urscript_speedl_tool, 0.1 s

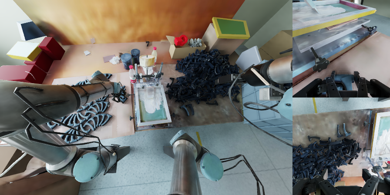R 398 336 264, -1 89 46, -100 -1 -1, 88. L -194 719 341, 58 73 -36, -52 -1 -85, 51. Camera 747, 1 89 46, 100 -1 0

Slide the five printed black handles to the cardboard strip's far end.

speedl(in_tool([0.000, 0.000, 0.000, 0.00, 0.00, 0.00]), a=5) # right
rq_move(0) # right
speedl(in_tool([-0.032, -0.042, -0.024, 0.00, 0.00, 0.00]), a=5) # left
rq_move(137) # left
